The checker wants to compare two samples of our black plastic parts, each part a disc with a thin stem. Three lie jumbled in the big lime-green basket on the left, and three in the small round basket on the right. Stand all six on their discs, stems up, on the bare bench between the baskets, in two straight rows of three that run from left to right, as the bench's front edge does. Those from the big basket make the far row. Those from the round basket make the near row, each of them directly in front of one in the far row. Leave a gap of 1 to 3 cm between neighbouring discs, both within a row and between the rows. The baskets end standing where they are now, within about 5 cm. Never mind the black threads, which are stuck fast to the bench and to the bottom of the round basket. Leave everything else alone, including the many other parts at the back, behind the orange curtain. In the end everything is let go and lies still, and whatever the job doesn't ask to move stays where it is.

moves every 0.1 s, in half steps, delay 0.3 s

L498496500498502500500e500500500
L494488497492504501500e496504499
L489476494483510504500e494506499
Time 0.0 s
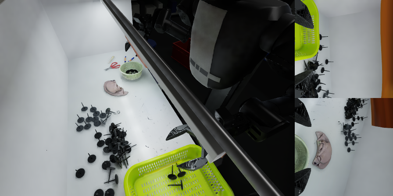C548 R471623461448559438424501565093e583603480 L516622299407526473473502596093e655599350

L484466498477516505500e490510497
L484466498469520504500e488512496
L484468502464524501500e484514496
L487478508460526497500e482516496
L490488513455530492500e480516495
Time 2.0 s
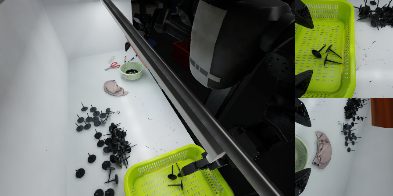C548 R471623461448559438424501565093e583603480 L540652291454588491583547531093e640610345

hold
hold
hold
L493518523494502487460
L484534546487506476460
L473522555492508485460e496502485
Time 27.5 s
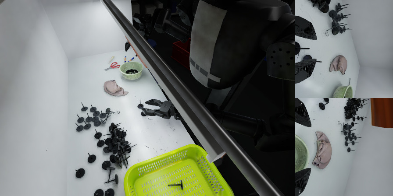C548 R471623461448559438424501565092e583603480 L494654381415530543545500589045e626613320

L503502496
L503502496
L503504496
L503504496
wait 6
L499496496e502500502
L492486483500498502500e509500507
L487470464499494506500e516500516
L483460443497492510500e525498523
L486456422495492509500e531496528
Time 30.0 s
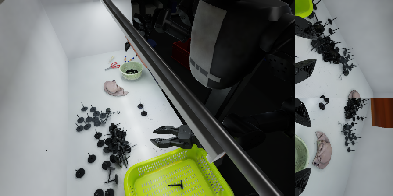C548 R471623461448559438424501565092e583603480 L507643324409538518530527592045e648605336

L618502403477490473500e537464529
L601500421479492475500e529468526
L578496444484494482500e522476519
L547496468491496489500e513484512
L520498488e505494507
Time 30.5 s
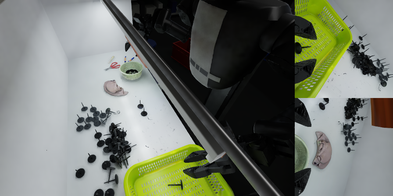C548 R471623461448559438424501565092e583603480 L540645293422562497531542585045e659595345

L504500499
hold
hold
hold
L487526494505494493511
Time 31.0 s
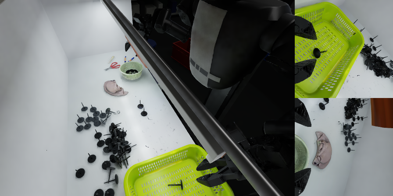C548 R471623461448559438424501565092e583603480 L546645289425566494531544584045e661593346

L473554490510488485511
L461554493510490487508e470532440
L466542498510490487500e472524436
L476536499510488483500
L474532501510488483500
L470530500510488485500
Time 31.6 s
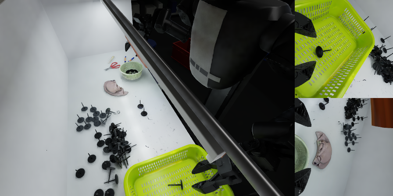C548 R471623461448559438424501565092e583603480 L542656286434575491527534590056e655600338

L474528499513486481500
L478524499513484478500e430528434
L478520499513484479500
L478518501510488483500
L484512498508492487500
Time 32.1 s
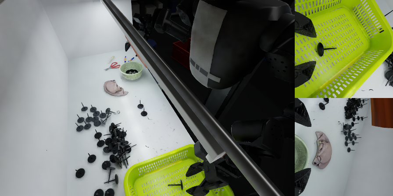C548 R471623461448559438424501565092e583603480 L538665285451587492518519596056e642607327

L486510498505494491500
L490510497505492491500
L492512499506492489500
L490512497503492490500e457510490
L490512497505494491500e458510496
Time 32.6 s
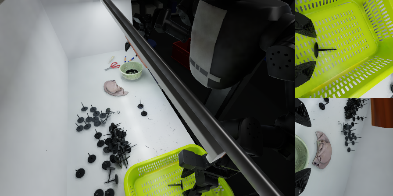C548 R471623461448559438424501565092e583603480 L536669285463593495510509599056e629610316

L493512505507496493500
L494502499
hold
hold
hold
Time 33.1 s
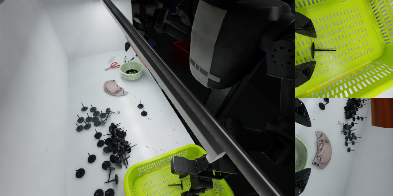C548 R471623461448559438424501565092e583603480 L535672285469595497506505600056e621611313

L500500498500500500494
L500500498500500500494
L500500500500500500488
L500500500500500500488
L500500500500500500488
L500500500500500500488
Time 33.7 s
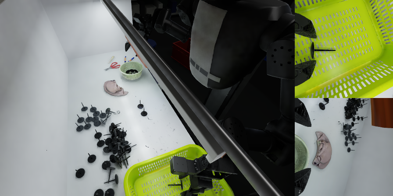C548 R471623461448559438424501565092e583603480 L534672285469595497506505600049e621611313

L500500500500500500488
L500500500500500500488
L500500500500500500494
L500500500500500500494
L504484501492508511494
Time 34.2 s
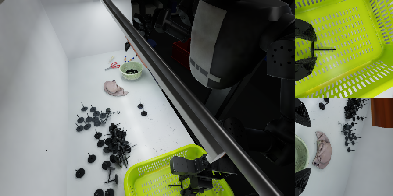C548 R471623461448559438424501565092e583603480 L534672285469595497506505600038e621611313

L508470501485518524504
L517470508486520526500
L523474507489516523500
L520474503487516522500
L520474503487516522500
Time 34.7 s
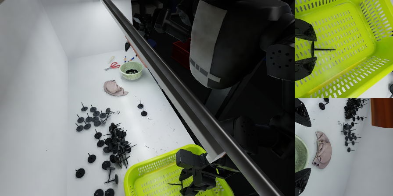C548 R471623461448559438424501565092e583603480 L534667285456590493516515598038e632610322

L526472501489514521500
L528468502490512517500
L528466502490512517500
L524464503489512519500e561450514
L540444505487514519500e575430516
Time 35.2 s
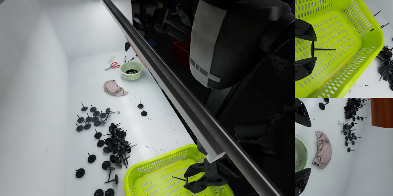C548 R471623461448559438424501565092e583603480 L537660286439579492526529592038e648604335

L551422513485518520500
L538450503490510511500
L521490495e518478502
Le507492493
hold
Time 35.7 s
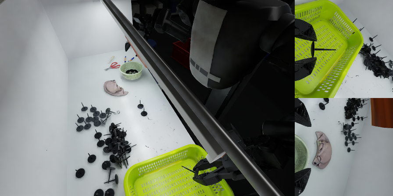C548 R471623461448559438424501565092e583603480 L545645289425566494532544584038e663591341

hold
hold
L494500503500500502500e500500502
L478498513503500508500e494506499
L454498528506500515500e489516494
L430496541510500519500e479524487
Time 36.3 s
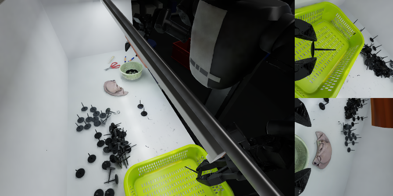C548 R471623461448559438424501565092e583603480 L545645289425566494531544584038e664590341

L410492557515502526500e472532482
L398488569518502529500e466536479
L393486581520502531500e460538479
L389480592522502531500e457540476
L392480603524502529500e453540474
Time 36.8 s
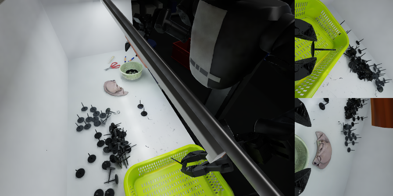C548 R471623461448559438424501565092e583603480 L530643298415552498523542588038e661594339

L397478611526502530500e449538471
L408482617527500526500e447536471
L422490619526500520500e445532471
L435496623526502514500e446530469
L450506618523502509500e446526469
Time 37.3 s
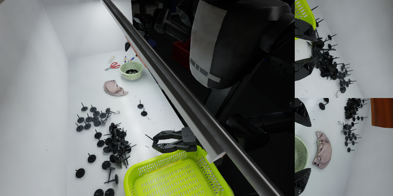C548 R471623461448559438424501565092e583603480 L503638321404526504512527596038e649603332

L465514614520502505500e448522469
L480526606518502500500e450516469
L494534594515500496500e454512470
L505544581509500493500e458510470
L513546570505500493500e461506473
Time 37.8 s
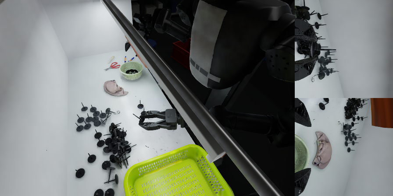C548 R471623461448559438424501565092e583603480 L489639350401516506507505600038e635610324

L517548555503500490500e467504475
L519542543501500492500e472502480
L518534529499500494500e478500483
L515528520499500494500e484500486
L509516511e489500490
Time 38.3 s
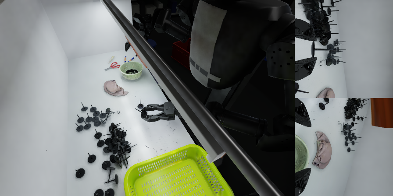C548 R471623461448559438424501565092e583603480 L492650364403522504504500600038e627612318

L501506506e495500495
L500502500
hold
hold
hold
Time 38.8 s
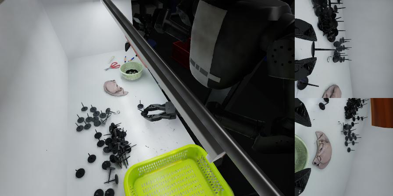C548 R471623461448559438424501565092e583603480 L495655367403526504504500600038e624612316

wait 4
L500526500
L502546498
L504552501
L502528502
L499522504
L499520504
L502524502
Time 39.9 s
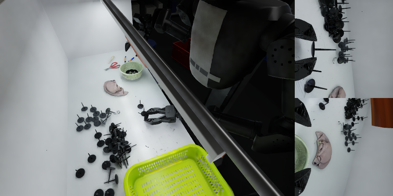C548 R471623461448559438424501565092e583603480 L495662366403526504504500600038e623613318

L500520502
L497516504
L499512504
L499512504
L499514504
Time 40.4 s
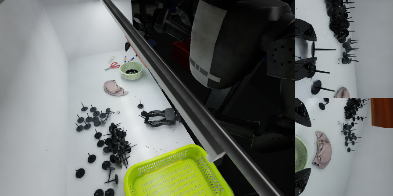C548 R471623461448559438424501565092e583603480 L495668366403526504504500600038e622614320

L499510504
L499504504
L499502504
L499502504
L499502504
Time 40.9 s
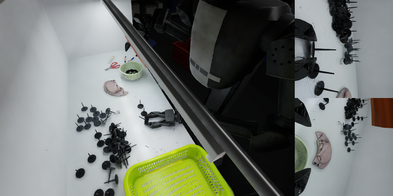C548 R471623461448559438424501565092e583603480 L495670366403525504504500600038e621614321

L501502504
L501502504
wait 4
L500502502500500498519
L500502500500500498519
L500498500500500500515
L500496500502500502506
hold
hold
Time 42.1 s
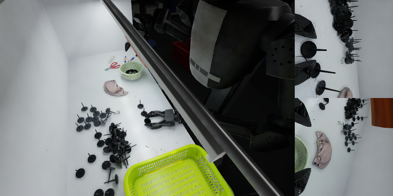C548 R471623461448559438424501565092e583603480 L495671367404526504504500600055e621614321

hold
hold
L529468498
L559440496
L545456498
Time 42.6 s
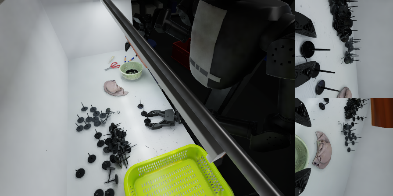C548 R471623461448559438424501565092e583603480 L495671367403526504504500600056e621614321

L516486500
hold
hold
hold
L496494497e502500500
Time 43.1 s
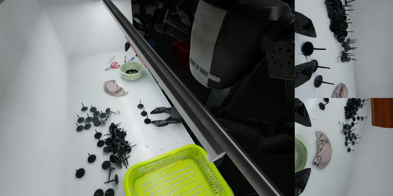C548 R471623461448559438424501565092e583603480 L503663367403526504504499600056e628611317

L487480494502498502500e507500509
L472460486506496503500e512502520
L461442477509492505500e518504529
L455426458511490508500e523502537
L458420438511488508500e530500544
L463414410509484507500e536498551
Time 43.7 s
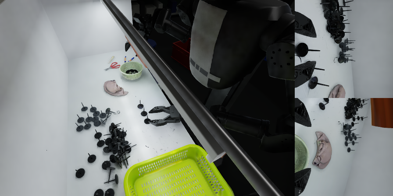C548 R471623461448559438424501565092e583603480 L500659365403525504503497600056e630611319

L476416390507482507500e539494554
L495422370503480506500e543488556
L517432359500480502500e547484557
L536440353498480498500e547478557
L553448356494480497500e546474552
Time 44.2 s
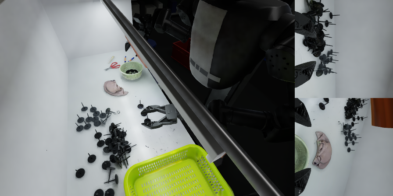C548 R471623461448559438424501565092e583603480 L491639347402519496494489599056e638610330

L566456366491482495500e544472550
L574468381489484490500e540470546
L574470399491486491500e535472541
L567478422491488491500e528474534
L552484442493490491500e521480525
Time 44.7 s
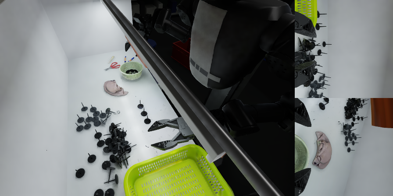C548 R471623461448559438424501565092e583603480 L503626314404522482480494598056e649604343

L532490468497494496500e512488516
L512494485e505494507
L503500496
hold
hold
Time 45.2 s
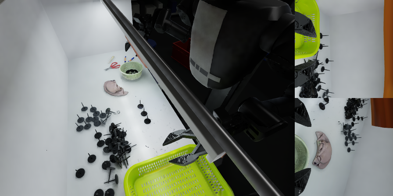C548 R471623461448559438424501565092e583603481 L515622300407527473473501596056e655599350

hold
R503536535510504489500e497488520
R519608615533510466500e491460565
R540652683551516448500e483436595
R545620661546514456500e484442577
R527552572521504479500e491472535
R508512513505500495500
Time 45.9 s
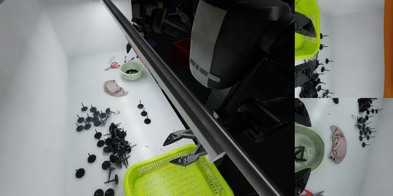C548 R474641483458580456430502571092e582599488 L515622300407527473472500596056e655599350

hold
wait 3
R498502502504496501500e497496504
R487498504514484504500e494488515
R475496505525470509500e490476527
R469496502535456513500e487464537
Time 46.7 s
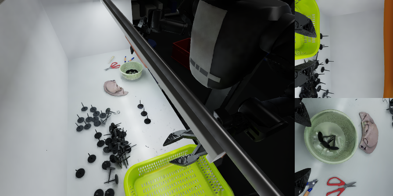C548 R477648492465587466431501572092e580592496 L515622300407527473472500596056e655599350

R469498490541444511500e480454544
R469502472543436512500e474450547
R478508451539430511500e472446545
R494516437533428508500e470448540
R509522433527430506500e469452534
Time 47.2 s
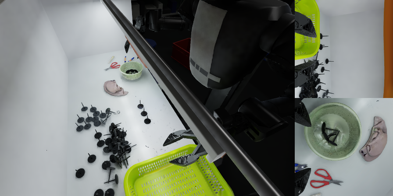C548 R468646490465592480409473532092e576584504 L515622300407527473472500596056e655599350

R521524436520440503500e472460527
R525524449512454500500e477470519
R520516468506472497500e484482512
R510508489504490499500e493492505
hold
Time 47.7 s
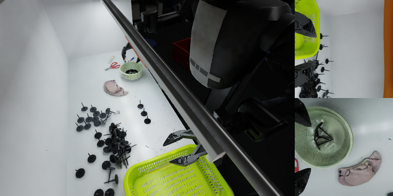C548 R469650474470594482410466472092e570573512 L515622300407527473472500596056e655599350

hold
hold
hold
R496512501504498499460
R492522503510498497460
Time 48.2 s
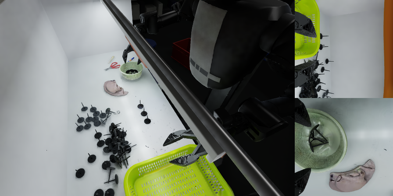C548 R470651473471594482411467467092e568571513 L515622300407527473472500596056e655599350

R490526503512498498460
R490526499512496498460
R492526501510498497460
R492524501513498496470
R492524503517496496483
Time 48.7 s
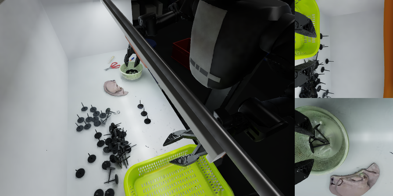C548 R469656474473596489412471464050e563571514 L515622300407527473472500596056e655599350

R492514499512496498494
R496516499513498496500
R492516503515498496500
R492516499512496498500
R494516501516496498500
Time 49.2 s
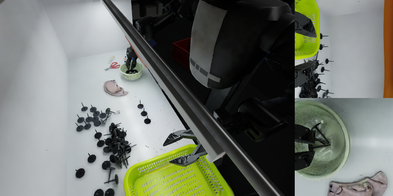C548 R467661474476597500412478459015e554571515 L515622300407527473472500596056e655599350

R497516504519498496500
R496512499517496496500
R496508499510498497500
R496506499510498497500
R496508503512498498500
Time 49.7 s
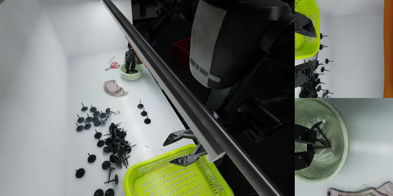C548 R466665475478597514412487454015e543570514 L515622300407527473472500596056e655599350

R494508501512498498500
R496508501510498497500
R494506499508498497500
R496506501508498499500
R494506501508498499500
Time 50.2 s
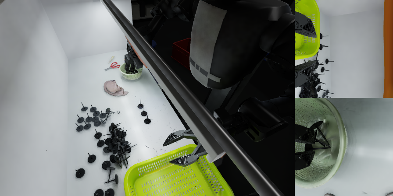C548 R465667475480595524413494451015e535570512 L515622300407527473472500596056e655599350

R498506502508500497500
R494506501506500499500
R494506501506500499500
R496506503508498499500
R496506499506498499500
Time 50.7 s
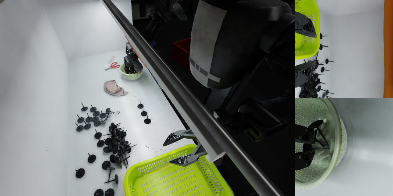C548 R465669476481593530414499450015e532573510 L515622300407527473472500596056e655599350

R498508500506500499500
R496506501506500499500
R498504500
hold
hold
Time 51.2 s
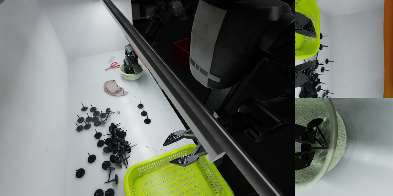C548 R465671477482591537414504449015e530576508 L515622300407527473472500596056e655599350

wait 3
R500500500500500500494
R500500500500500500494
R500500500500500500492
R500500500500500500493
R500500500500500500495
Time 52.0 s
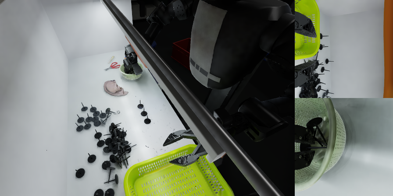C548 R464671477482591537414504449012e530577507 L515622300407527473472500596056e655599350

hold
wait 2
R502488500493500507504
R504478499486502514500
R510478501486502512500
R514480504484502514500
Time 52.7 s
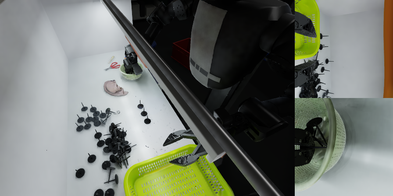C548 R464670476480592535414501449004e532575508 L515622300407527473472500596056e655599350

R513474506482502518500
R515484508491502509500
R515484510491502509500
R509476505482502516500
R511484508489502511500
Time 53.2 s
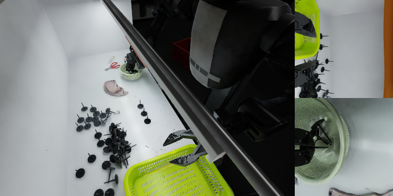C548 R466665477469592523414483452004e540567514 L515622300407527473472500596056e655599350

R511484511493504507500
R507476507491502509500
R513476512489502509500
R513474512489502511500
R513474512490502511500
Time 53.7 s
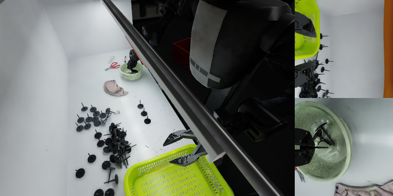C548 R467660478461591514416470455004e553566516 L515622300407527473472500596056e655599350

R513474510490502511500
R513474510491502507500
R514474514493502505500
R510472513495502507500
R513474512495502505500
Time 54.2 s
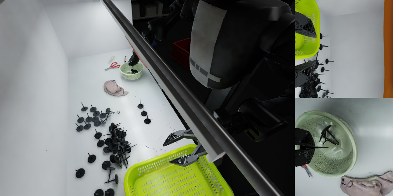C548 R471654480453588505418458460004e570563516 L515622300407527473472500596056e655599350

R513474512495500505500
R511474511495500505500
R512474514495502505500
R509476511495502505500
R505486507
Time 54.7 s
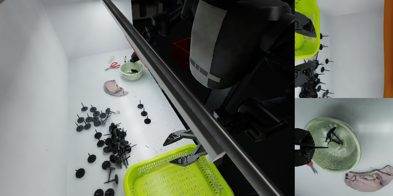C548 R474648483448586501420452463004e580559514 L515622300407527473472500596056e655599350

R500494502
hold
hold
hold
R504498484494500497500e507510495
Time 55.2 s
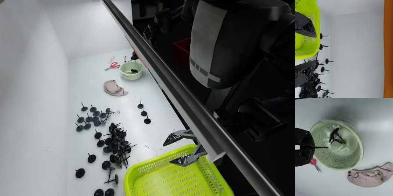C548 R475645484446584500421450465004e586559512 L515622300407527473472500596056e655599350

R513494445477504493500e521538481
R516482395459504491500e533574462
R512464362449498491500e533596448
R504450361450494495500e521594446
R496456405468496500500e511566461
R495478459486498502500e502530482
R497494490
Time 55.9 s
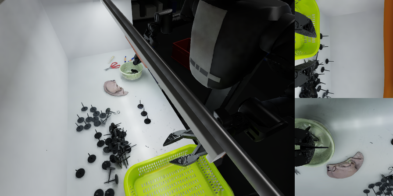C548 R480640459455584471416449481004e591570505 L515622300407527473472500596056e655599350

hold
hold
hold
hold
hold
